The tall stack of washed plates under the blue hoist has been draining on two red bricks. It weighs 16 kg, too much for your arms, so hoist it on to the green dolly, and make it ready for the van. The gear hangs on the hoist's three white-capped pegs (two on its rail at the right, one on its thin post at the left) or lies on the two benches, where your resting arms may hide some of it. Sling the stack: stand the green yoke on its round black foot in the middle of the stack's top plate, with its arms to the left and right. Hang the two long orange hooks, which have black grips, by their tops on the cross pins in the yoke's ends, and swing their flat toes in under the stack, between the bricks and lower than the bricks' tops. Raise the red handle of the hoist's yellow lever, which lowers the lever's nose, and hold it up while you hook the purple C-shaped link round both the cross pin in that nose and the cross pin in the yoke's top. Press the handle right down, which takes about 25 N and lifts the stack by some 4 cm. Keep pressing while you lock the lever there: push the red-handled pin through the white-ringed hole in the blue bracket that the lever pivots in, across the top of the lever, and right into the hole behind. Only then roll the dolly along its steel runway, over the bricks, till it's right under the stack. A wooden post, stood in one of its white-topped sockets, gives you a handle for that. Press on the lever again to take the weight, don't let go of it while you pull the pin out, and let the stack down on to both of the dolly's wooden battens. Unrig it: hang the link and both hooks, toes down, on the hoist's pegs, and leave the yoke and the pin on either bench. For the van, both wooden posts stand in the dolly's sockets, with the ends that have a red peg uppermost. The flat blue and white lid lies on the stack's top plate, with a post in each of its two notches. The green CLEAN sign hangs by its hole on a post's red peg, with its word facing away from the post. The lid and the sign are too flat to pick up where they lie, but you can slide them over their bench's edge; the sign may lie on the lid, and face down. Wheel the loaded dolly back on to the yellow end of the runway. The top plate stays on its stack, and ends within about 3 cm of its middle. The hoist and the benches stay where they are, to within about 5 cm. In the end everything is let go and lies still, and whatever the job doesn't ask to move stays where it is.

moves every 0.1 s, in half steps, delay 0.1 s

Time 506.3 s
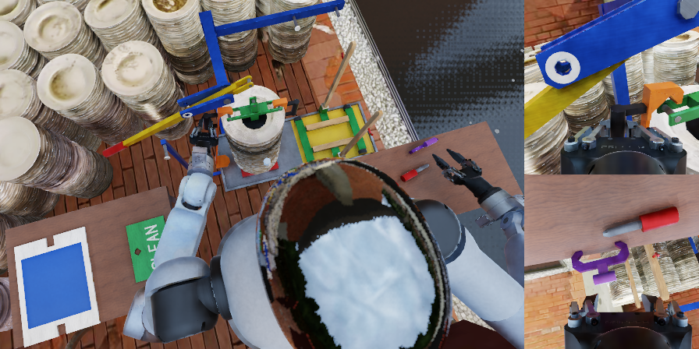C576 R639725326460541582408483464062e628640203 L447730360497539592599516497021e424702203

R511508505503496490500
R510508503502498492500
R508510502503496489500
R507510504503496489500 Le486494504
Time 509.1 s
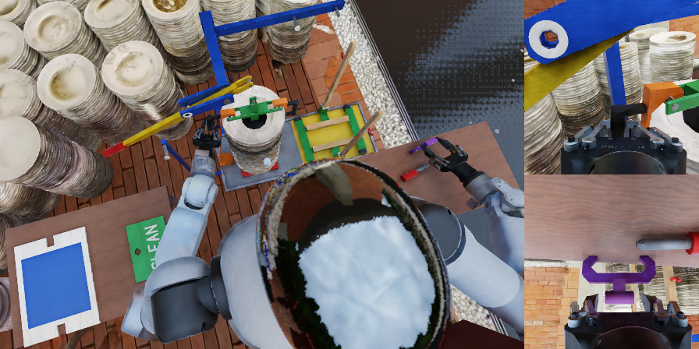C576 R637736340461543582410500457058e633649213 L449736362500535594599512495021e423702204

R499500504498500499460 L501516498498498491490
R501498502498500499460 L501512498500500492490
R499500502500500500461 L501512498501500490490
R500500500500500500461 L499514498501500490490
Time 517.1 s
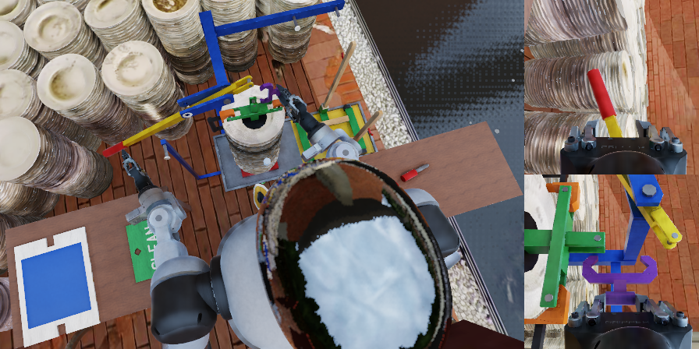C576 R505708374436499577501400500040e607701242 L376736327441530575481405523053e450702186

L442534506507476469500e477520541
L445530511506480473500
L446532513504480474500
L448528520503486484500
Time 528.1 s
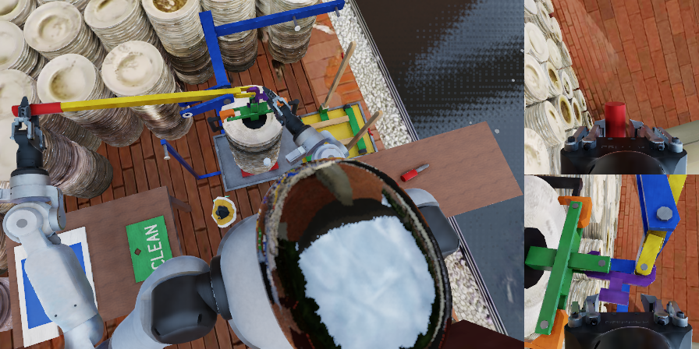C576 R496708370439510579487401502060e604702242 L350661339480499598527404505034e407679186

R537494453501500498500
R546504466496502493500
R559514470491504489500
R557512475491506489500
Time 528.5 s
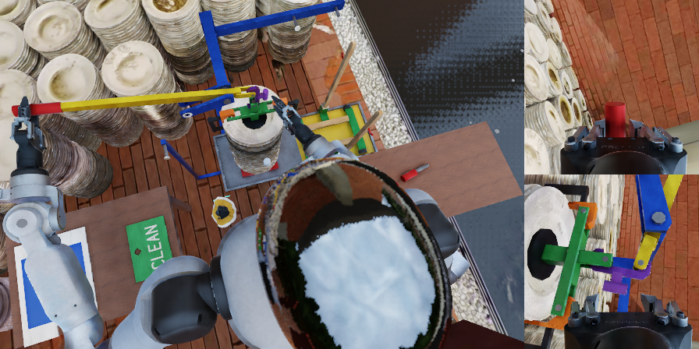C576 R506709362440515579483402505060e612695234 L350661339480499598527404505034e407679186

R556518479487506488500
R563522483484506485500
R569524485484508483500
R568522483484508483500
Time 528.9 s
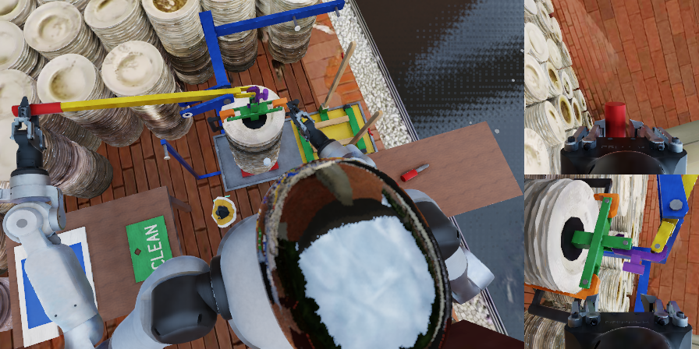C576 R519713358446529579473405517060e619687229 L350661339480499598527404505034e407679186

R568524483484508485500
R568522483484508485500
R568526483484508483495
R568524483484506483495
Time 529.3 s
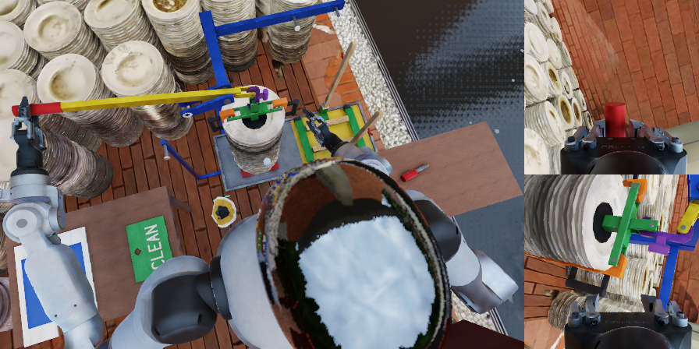C576 R532719354455544577464411530059e625679226 L350661339480499598527404505034e407679186

R570524483482506482500
R570522481484508483500
R568522481484508485500
R569526479482508484500e526460497
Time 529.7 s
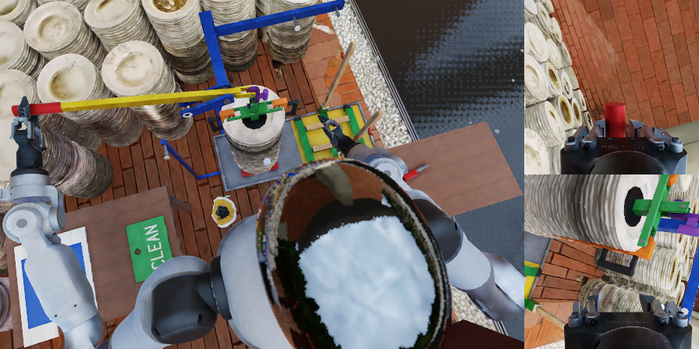C576 R546724350464559573457421543055e629672224 L350661339480499598527404505034e407679186

R541512489491504489500e518474503
R541512487491504489500
R558518482488506486500
R569520479484506485500
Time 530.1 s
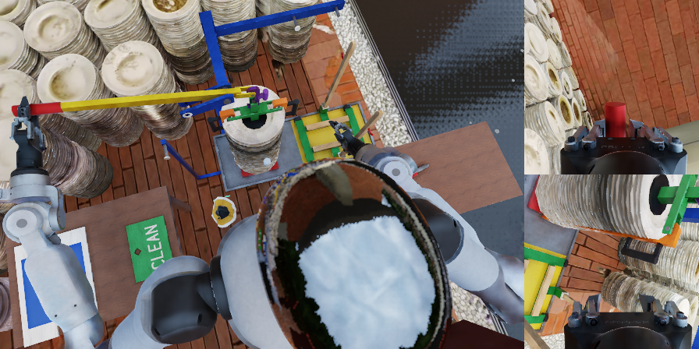C576 R557728347473567569452429551055e632667224 L350661339480499598527404505034e407679186

R539512487490502491500
R541510487491504489495
R557518477486506485495
R568518474484506485500
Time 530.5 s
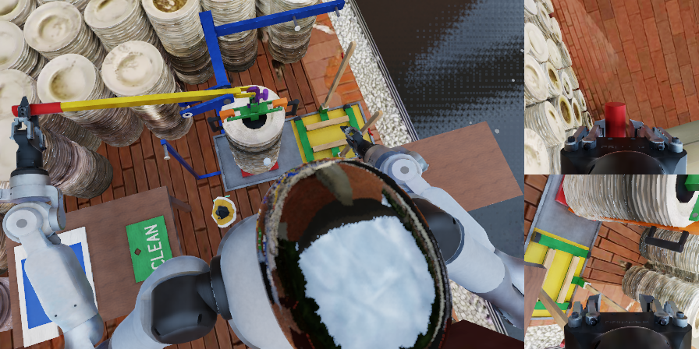C576 R567731343481576563448438559051e634662223 L350661339480499598527404505034e407679186

R542510485490504491500
R544510486491504489500
R557514475486506485500
R567514470484508485500
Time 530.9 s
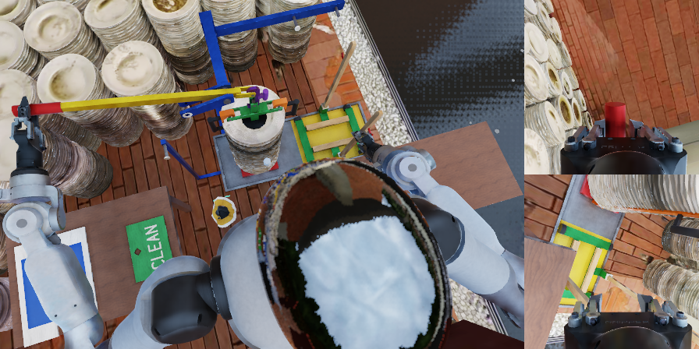C576 R577734339490582556445449566051e635659222 L350661339480499598527404505034e407679186

R541508483490504491500
R541506481491504489500
R557510469486506485500
R565510463484508483500
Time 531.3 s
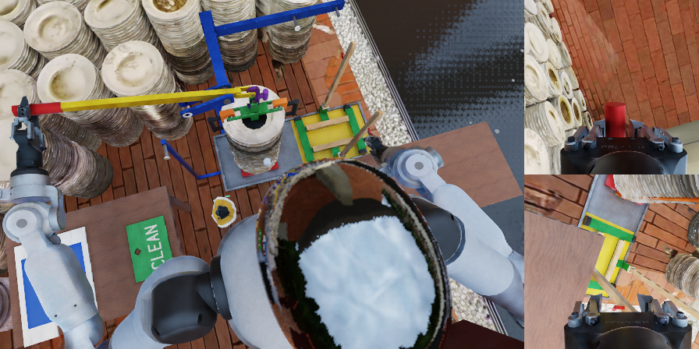C576 R588736334499587548444460572051e636655221 L350661339480499598527404505034e407679186

R565506463484508483500
R564504461484508483500e511472503
R562502460484508483500e511472505
R561502456485508481500
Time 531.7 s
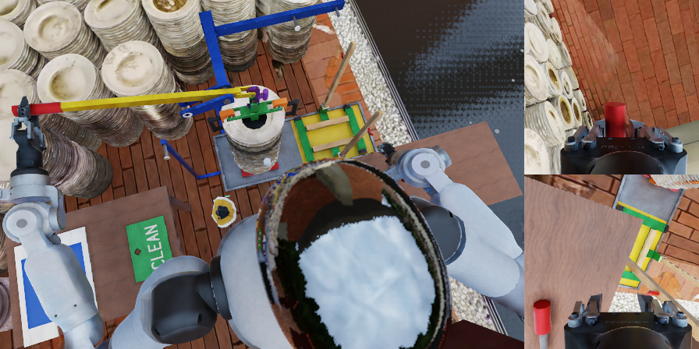C576 R601737325513592538444475579051e638651221 L350661339480499598527404505034e407679186

R559500455485508481500
R552498457486508483500
R535496475493504489500
R528498477495504490500e512468508
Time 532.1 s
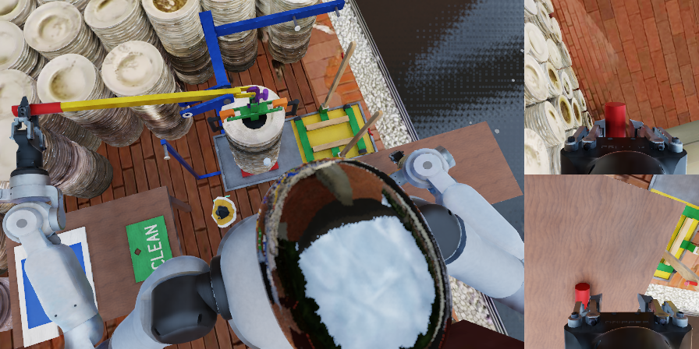C576 R610737318524593529446488583051e639646221 L350661339480499598527404505034e407679186

R528498475495504488500e513462512
R528498477495502490500
R523498480496504493500
R520498483496504493500
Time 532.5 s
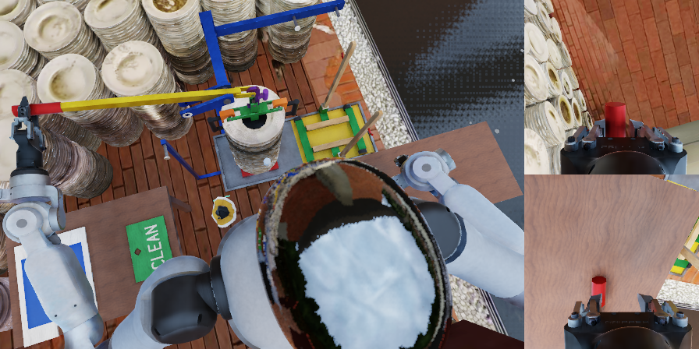C576 R616736313531592525448495585051e641641222 L350661339480499598527404505034e407679186

R515500486497502495500e511472514
R510502488497502495500e513468519
R512500489
R509500490
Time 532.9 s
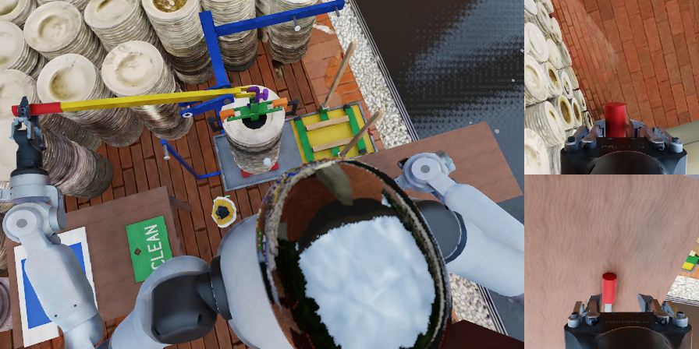C576 R618736311534591523449498586051e642637224 L350661339480499598527404505034e407679186

R511500491499502498500e507478511
R511498493497502495500e513476520
R506498495
hold
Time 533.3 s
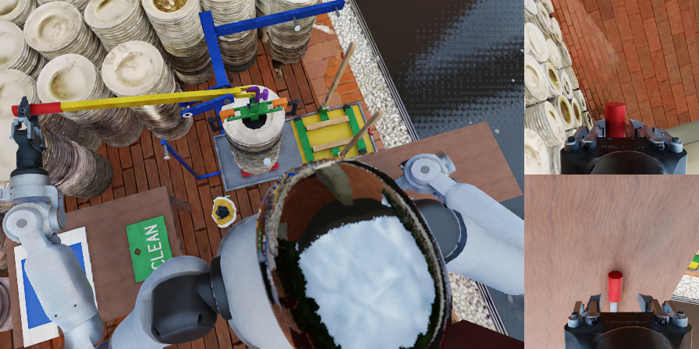C576 R619736309536591521449500586051e643635226 L350661339480499598527404505034e407679186

hold
hold
R513520504
R519538508500502500500
R523542507
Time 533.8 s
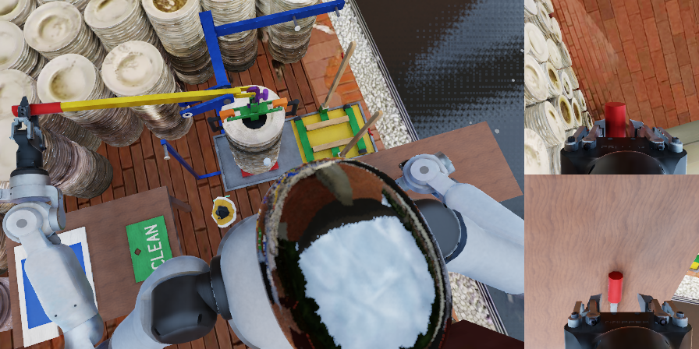C576 R621740310536591522450499586051e643635227 L350661339480499598527404505034e407679186

R513524504
R512518502501504498500e508492523
R511520505e511492526
R513522500
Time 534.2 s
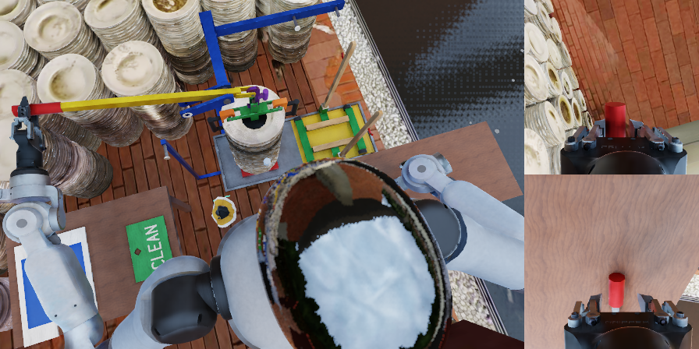C576 R623744311537590522451499587051e645635230 L350661339480499598527404505034e407679186

R511518499
R508514502
R506514502
R506514502500502500500
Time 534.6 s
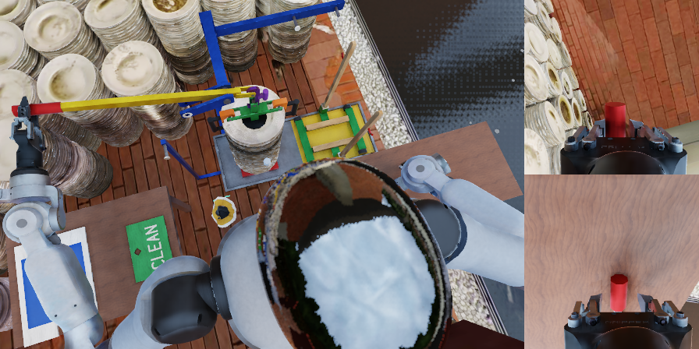C576 R624747311537590521451500587051e645635233 L350661339480499598527404505034e407679186

R508512502
R507510504
R504508501499502502460
R502504501499502502460
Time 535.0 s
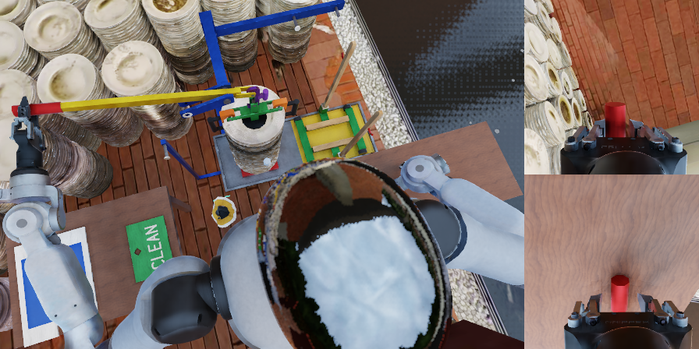C576 R625749312537591521452499588041e646635233 L350661339480499598527404505034e407679186

R502500501500500500460
R502500501500500500477
R502500501500500500477
R502500501500500500477
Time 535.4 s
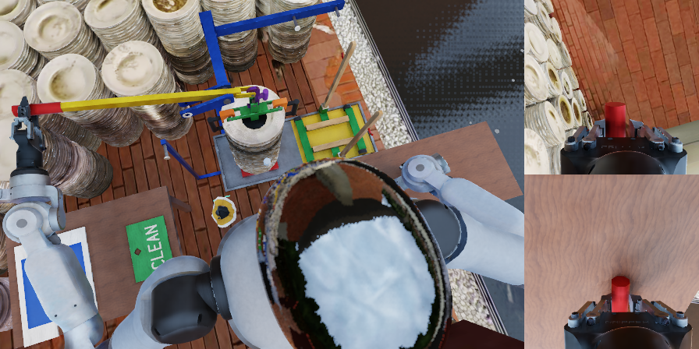C576 R625749312537591521452500588024e645635232 L350661339480499598527404505034e408680186

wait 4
R500480500 L492528498502494492500
R498458499 L483558495502486486500
R496454501 L485570495501486484500
R469468512504496507490 L490574497499486483500
R446478521506490514490 L490576497499486483500
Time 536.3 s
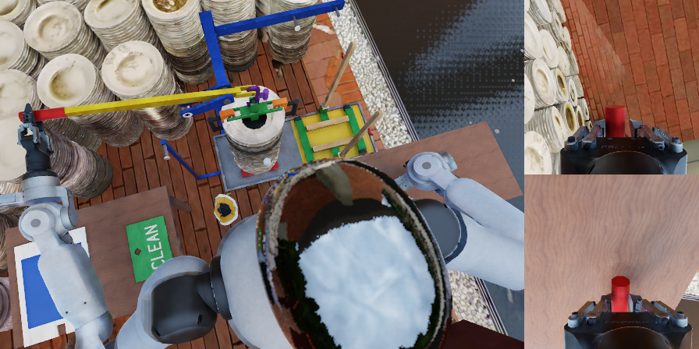C576 R624742312535591521452498588024e644634229 L346670338470500595518402505034e411684186

R443484523506490516490e501496498 L494572498500488485500
R441488524506490516490e503498505 L498568499500490487500
R434492526506486516490 L500566500498490487500
R425494528507486519490 L500568500498490487500
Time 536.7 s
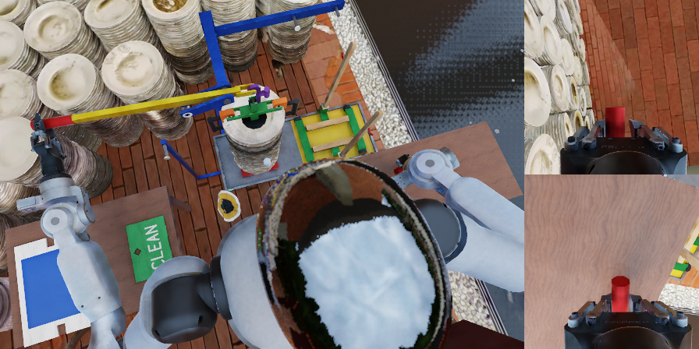C576 R612740317522594527446489583024e644634228 L344682337461502592508401506034e416689187

R448496520505490512490 L502552501497494489500
R449496518503490511490 L506540502498496493500e519518508
R435496522506488516490 L506532500e517516507
R425494528507486519490 L506538500499498496500
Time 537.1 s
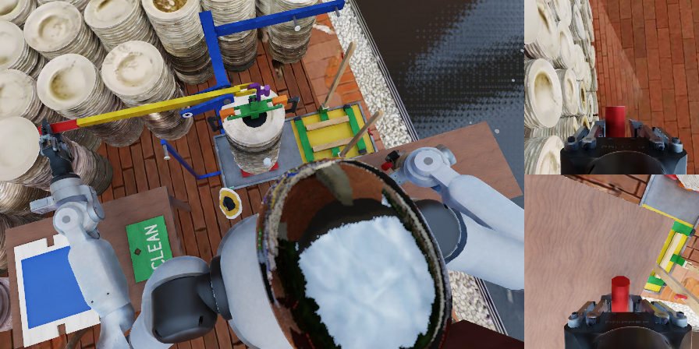C576 R600739321510594532442480579024e644636230 L343688336457504590504400506034e419692189

R448496514503490511490 L506534500
R447496516505490512490 L506536500497500495500
R434496520506488514490 L504538499
R424494523507486517490 L507546498495500494500
